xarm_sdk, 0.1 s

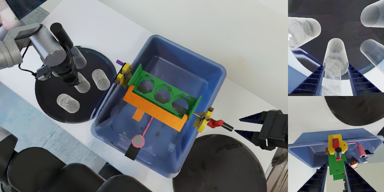R 440 -182 270, -10 50 -86, -99 -7 7, 39. L 285 433 116, -3 1 -100, 64 77 -1, 52. Camera 190 22 935, 23 16 -96, 57 -82 0
right.set_servo_cartesian([440.1, -182.4, 269.7, 175.3, 30.0, -88.1])
right.set_gripper_position(325)
left.set_servo_cartesian([284.5, 432.5, 115.7, -179.5, -1.7, 140.2])
left.set_gripper_position(424)

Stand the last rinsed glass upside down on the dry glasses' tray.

right.set_servo_cartesian([440.3, -182.1, 269.8, 175.3, 30.0, -88.2])
right.set_gripper_position(326)
left.set_servo_cartesian([284.6, 432.5, 115.7, -179.4, -1.7, 140.2])
left.set_gripper_position(143)
